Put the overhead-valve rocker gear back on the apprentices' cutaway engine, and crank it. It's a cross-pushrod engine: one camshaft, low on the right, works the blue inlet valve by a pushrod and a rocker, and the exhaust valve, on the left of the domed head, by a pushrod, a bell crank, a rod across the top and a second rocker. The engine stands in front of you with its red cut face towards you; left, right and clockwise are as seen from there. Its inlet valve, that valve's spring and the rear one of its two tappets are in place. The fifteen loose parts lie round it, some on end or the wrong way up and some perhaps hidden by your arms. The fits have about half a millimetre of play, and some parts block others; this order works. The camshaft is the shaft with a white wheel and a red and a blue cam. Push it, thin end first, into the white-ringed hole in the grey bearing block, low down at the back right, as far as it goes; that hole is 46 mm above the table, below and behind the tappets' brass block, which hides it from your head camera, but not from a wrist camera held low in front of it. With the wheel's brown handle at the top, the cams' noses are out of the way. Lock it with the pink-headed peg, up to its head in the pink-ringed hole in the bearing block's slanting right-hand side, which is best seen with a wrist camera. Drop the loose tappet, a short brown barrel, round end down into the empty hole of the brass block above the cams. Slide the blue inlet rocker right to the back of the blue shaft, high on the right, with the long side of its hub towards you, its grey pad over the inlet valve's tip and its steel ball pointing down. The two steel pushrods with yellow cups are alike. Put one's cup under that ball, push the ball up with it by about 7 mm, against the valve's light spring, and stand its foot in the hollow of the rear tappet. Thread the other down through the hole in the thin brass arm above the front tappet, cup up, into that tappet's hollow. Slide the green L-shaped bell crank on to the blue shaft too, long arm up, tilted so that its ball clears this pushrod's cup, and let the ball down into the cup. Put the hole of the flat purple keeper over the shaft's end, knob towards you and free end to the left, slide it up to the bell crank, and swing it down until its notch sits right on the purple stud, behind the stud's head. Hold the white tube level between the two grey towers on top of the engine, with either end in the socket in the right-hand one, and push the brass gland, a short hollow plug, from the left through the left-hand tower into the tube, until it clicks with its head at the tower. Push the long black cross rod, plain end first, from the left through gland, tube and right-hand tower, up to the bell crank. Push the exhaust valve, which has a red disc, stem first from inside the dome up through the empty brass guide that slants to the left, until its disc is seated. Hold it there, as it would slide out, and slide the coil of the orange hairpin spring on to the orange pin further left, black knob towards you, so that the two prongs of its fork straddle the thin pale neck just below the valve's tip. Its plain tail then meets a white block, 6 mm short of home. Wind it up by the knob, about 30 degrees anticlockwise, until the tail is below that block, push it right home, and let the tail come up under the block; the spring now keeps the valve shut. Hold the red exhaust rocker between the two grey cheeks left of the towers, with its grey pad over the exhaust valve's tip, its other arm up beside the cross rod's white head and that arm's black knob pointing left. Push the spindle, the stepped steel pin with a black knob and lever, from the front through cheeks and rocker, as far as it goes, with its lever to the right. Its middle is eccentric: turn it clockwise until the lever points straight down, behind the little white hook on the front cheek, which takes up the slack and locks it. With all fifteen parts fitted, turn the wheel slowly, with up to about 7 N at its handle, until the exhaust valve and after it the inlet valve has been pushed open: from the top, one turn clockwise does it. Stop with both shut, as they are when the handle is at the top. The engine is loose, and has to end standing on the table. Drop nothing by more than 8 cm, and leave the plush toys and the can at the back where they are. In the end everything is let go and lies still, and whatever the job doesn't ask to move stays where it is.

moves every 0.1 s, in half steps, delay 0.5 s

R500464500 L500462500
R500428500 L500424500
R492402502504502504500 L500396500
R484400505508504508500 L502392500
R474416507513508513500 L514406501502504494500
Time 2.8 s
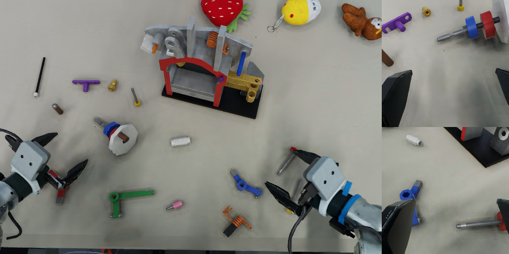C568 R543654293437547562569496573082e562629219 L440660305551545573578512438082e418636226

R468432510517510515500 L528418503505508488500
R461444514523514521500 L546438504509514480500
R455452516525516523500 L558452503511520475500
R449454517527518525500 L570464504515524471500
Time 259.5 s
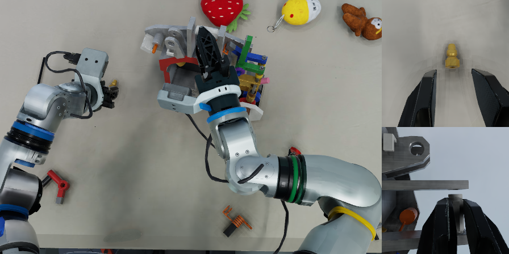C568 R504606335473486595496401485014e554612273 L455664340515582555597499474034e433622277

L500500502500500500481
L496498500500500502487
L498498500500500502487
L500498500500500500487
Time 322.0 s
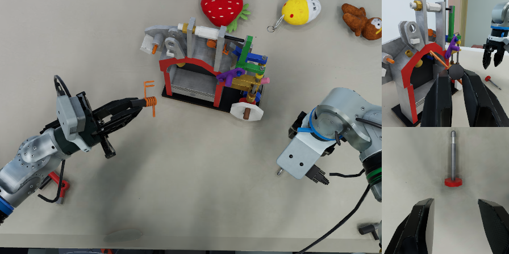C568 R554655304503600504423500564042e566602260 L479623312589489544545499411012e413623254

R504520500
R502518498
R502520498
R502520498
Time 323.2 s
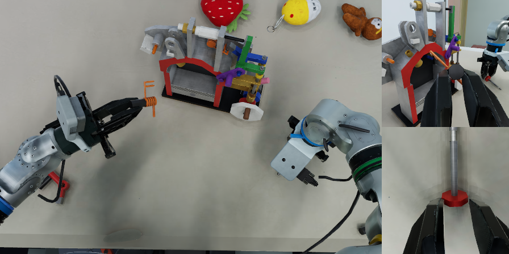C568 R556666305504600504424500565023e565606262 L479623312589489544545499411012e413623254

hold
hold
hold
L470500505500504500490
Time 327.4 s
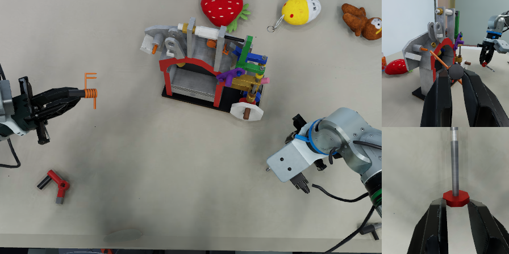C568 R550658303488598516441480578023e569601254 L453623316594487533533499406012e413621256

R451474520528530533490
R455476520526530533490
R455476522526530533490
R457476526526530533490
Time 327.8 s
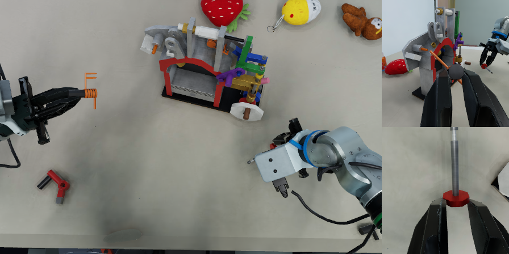C568 R542657304475591532462461584023e571600249 L453623316594487533533499406012e413621256

R457476526526530533490
R457476528526530533490
R459476528526530533490
R459476530526530531490
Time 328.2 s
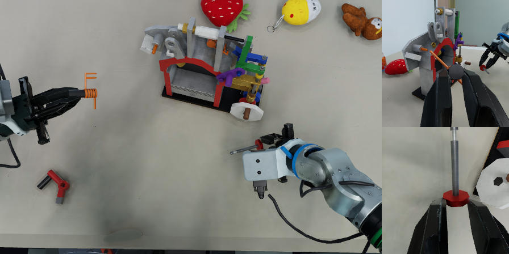C568 R534656305466581549486445582023e571600246 L453623316594487533533499406012e413621256

R460476532526530531490
R462474534526530531490
R466474536526530531490
R466474540526530531490
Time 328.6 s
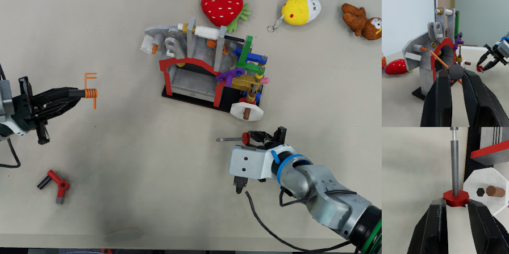C568 R527654309463565567516434573023e571605247 L453623316594487533533499406012e413621256

R468474542526532531490
R472474543525532529490
R472474541525532529490
R472474543525532529490
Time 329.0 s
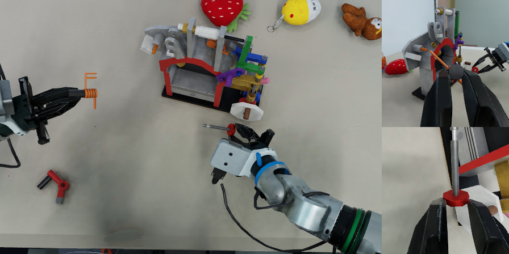C568 R520653313465551579537431562023e569612251 L453623316594487533533499406012e413621256

R472474541526532531490
R478472543525530527490
R480472541525528525490
R486474543521524521490
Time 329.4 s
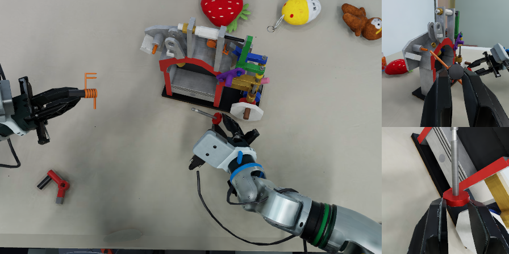C568 R513652319474533591562434542023e562625255 L453623316594487533533499406012e413621256

R492476540519518517490
R498476536515512511490
R498472532512506507490
R497472526510502505490
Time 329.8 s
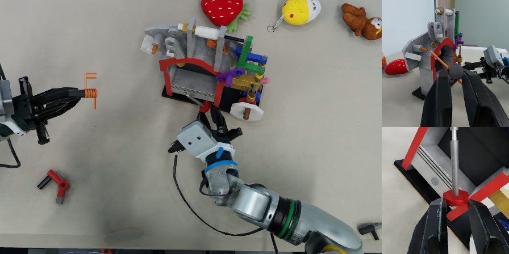C568 R508651324484521596577441525023e554634258 L453623316594487533533499406012e413621256

R497476524508500504490
R495476522508498504490
R495476522508498504490
R497474522508500504490
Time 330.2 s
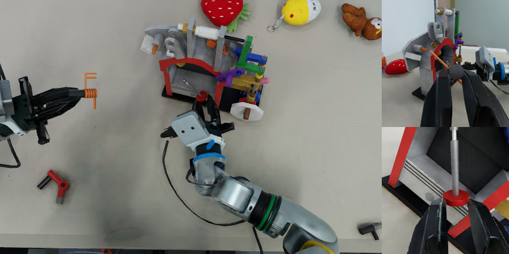C568 R507651330494514599583446513023e547637260 L453623316594487533533499406012e413621256

R499474518508502504490
R501474514508502502490
R503474512508502502490
R502472510508502502490
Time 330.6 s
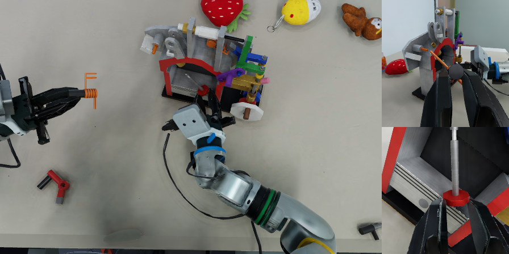C568 R507651333494514599584447513023e547637261 L453623316594487533533499406012e413621256

R502472510508502502490
R502472510508502502490
R502474510508502502490
R502474510508502502490
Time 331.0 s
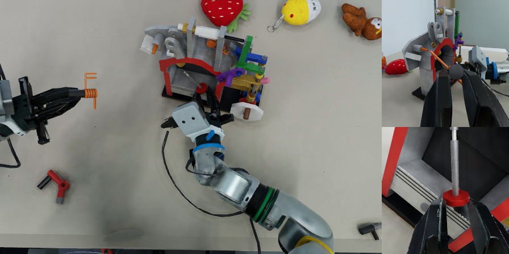C568 R507651334493514599584447514023e546637262 L453623316594487533533499406012e413621256

R502474510508502502490
R502476510508502502490
R502476510508502502490
R502476510508502502490
R502476510508502502490
R502476510508502502490
R502476510508502502490
R502476510508502502490
R502476510508500504490
R502474510508500504490
R502474510508500504490
R502476510508502504490
R502476510508502504490
R502476510508502504490
R502476510508502504490
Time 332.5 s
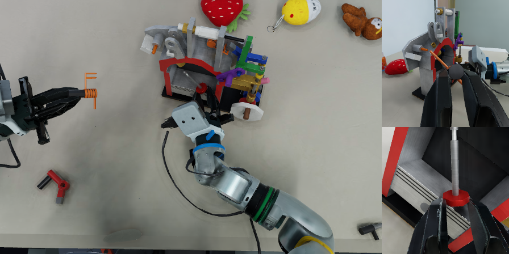C568 R506651334492514599584447514023e546637262 L453623316594487533533499406012e413621256

R502476510508502504490
R502476510508502504490
R502476510508502504490
R504488504
R504492502
R504494502
R504494502
R504496502
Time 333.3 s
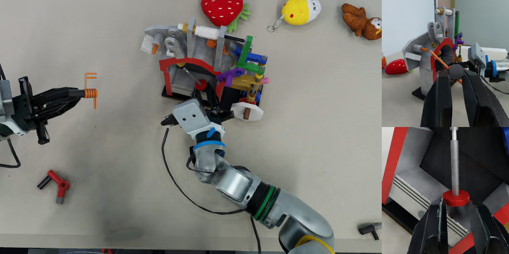C568 R506649335491512599585449513023e546637262 L453623316594487533533499406012e413621256

R504498500
R504498500
hold
hold
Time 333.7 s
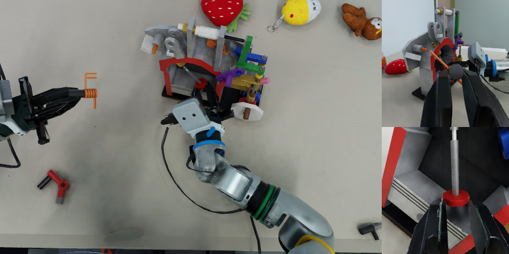C568 R506648335492511599585449513023e546636262 L453623316594487533533499406012e413621256

R504502500
R504502500
R504502500
R502502500
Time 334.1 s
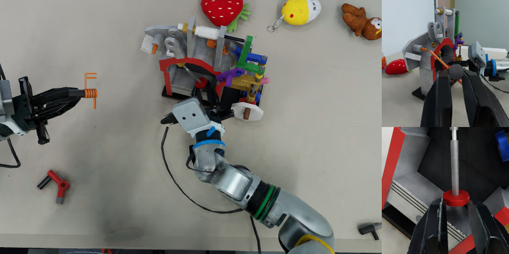C568 R506648335492510599585449512023e546636262 L453623316594487533533499406012e413621256

R502502500
R502500502498502498490
R500498502496502498490
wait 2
R498494502
R496492502
R494490502
R492488502
